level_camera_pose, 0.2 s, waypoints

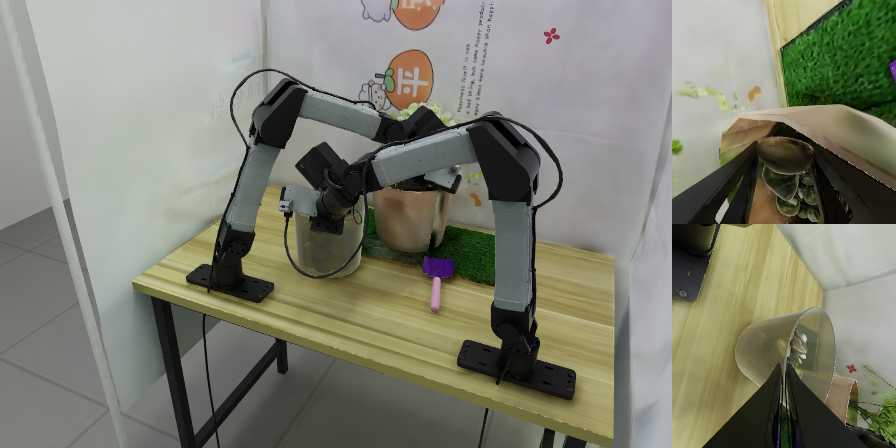R -35 522 1001, -27 65 71, 13 -71 69, 7. L 246 533 1180, 55 74 39, -44 65 -62, 52. Camera 676, 0 47 88, 100 0 0
R491631500473565571513429569007 L562633545555574539456565438052

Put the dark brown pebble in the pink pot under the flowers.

R491631500474566570511429570001 L562633547556574539457565438047
